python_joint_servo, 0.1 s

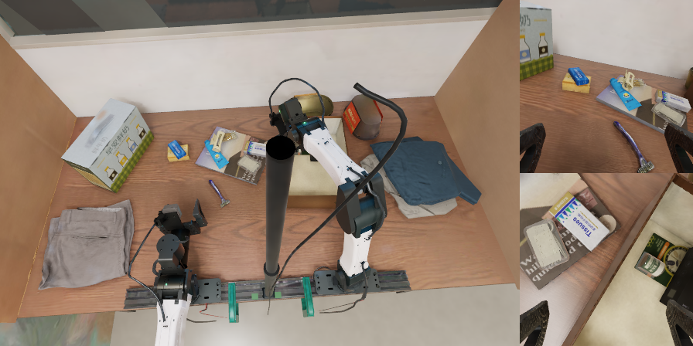R joints 21 111 95 -48 -1 -8, 445 -87 177, 43 16 -89, 45 -89 6, 86. L joints -3 2 0 -7 -3 -12, 239 250 173, 99 1 -16, 4 -98 19, 94. Camera -104 18 1007, 47 -2 -88, -6 -100 -2
right.servo_j([0.358, 1.930, 1.663, -0.830, -0.019, -0.139])
right.gripper.move(0.086)
left.servo_j([-0.052, 0.032, 0.004, -0.130, -0.048, -0.205])
left.gripper.move(0.094)

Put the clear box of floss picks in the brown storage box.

right.servo_j([0.421, 2.005, 1.795, -0.908, -0.052, -0.173])
right.gripper.move(0.087)
